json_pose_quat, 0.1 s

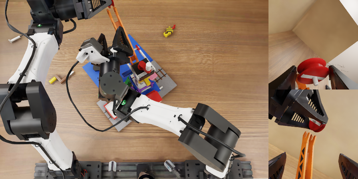R 388 93 311, 99 -3 11, -9 -76 64, 74. L 479 105 346, 20 -98 0, -68 -14 72, 43. Camera 29 21 890, 31 1 -95, -1 -100 -1
{"right": {"position": [0.388, 0.093, 0.311], "rotation": [0.267, 0.632, 0.218, 0.694], "gripper": 0.074}, "left": {"position": [0.479, 0.105, 0.346], "rotation": [0.627, 0.678, -0.196, 0.329], "gripper": 0.043}}

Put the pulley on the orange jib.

{"left": {"position": [0.482, 0.105, 0.340], "rotation": [0.628, 0.681, -0.189, 0.326], "gripper": 0.000}}
